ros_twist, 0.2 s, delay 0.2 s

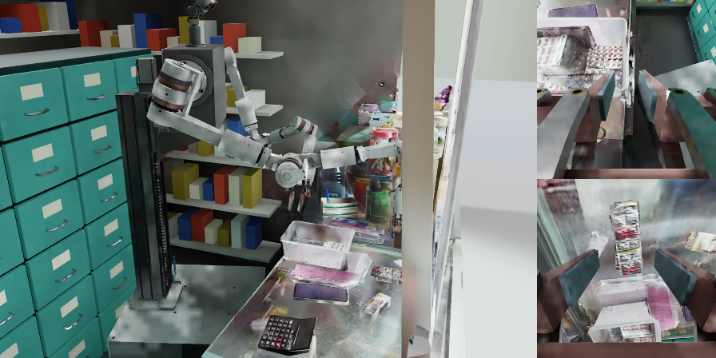R 735 -346 138, 1 1 -100, -47 -88 -1, 61. L 407 -111 143, -20 -63 -75, -95 31 0, 27. Base. Camera 387 -1648 811, -5 94 -34, 100 5 0

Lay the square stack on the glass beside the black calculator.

right_twist: {linear: {x: 0.000, y: 0.000, z: 0.000}, angular: {x: 0.00, y: 0.00, z: 0.00}}
right_gripper: {position: 0.062}
left_twist: {linear: {x: -0.007, y: -0.021, z: -0.042}, angular: {x: 0.00, y: 0.00, z: 0.00}}
left_gripper: {position: 0.028}
cmd_vel: {linear: {x: 0.000, y: 0.000}, angular: {z: 0.00}}
